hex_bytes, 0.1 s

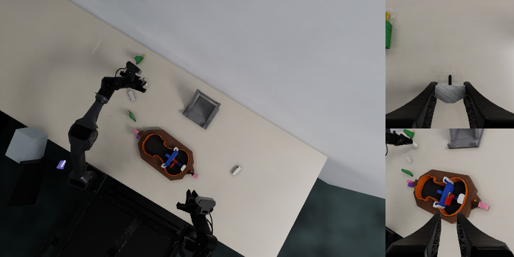R -12 1067 -191, -25 71 66, 85 49 -20, 20. L -277 1256 358, 42 86 30, 76 -15 -63, 35. Camera 1314, -1 100 8, 100 1 0

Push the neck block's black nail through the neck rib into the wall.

80F7E98188177EE86DC427E486C7E57C87F679AFFF
